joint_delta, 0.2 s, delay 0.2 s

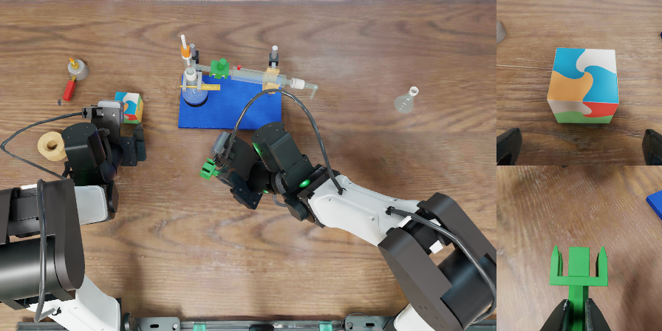R joints 39 103 49 9 -25 -13, 294 74 82, 24 72 -65, 90 -42 -13, 11. L joints 9 105 31 40 10 7, 409 289 53, 83 -3 -56, -5 -100 -1, 78. Camera 31 33 906, 32 -1 -95, -1 -100 1

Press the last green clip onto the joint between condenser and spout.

R463417501434586643489 L493512520502498491500
